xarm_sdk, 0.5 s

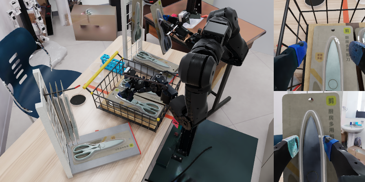R 300 -287 347, 94 -13 31, -13 -99 0, 35. L 325 74 151, 82 5 -56, 2 -100 -6, 62. Camera -96 742 965, 32 -62 -72, -89 -46 0
right.set_servo_cartesian([300.4, -287.0, 347.3, -0.2, -71.8, 172.5])
right.set_gripper_position(330)
left.set_servo_cartesian([325.0, 73.7, 150.7, -173.7, -55.5, -4.0])
left.set_gripper_position(577)

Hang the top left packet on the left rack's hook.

right.set_servo_cartesian([305.3, -287.0, 354.4, 1.0, -70.9, 171.7])
right.set_gripper_position(125)
left.set_servo_cartesian([324.5, 61.9, 137.6, -175.8, -52.6, -3.3])
left.set_gripper_position(575)
